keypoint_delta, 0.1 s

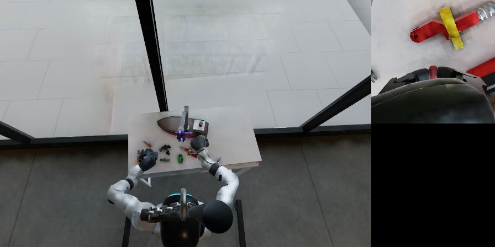R 101 1065 346, 23 97 10, -64 7 77, 11, tips -28 78 129, -23 89 127, -57 44 58. L -209 1018 304, -28 41 87, 96 13 25, 27, tips 23 60 122, 23 90 125, 50 34 46. Camera 1100, 1 91 42, 100 -1 0

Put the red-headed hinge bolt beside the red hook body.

R500481477488501526496499504t500500500i500500500 L500500500507501501494499498
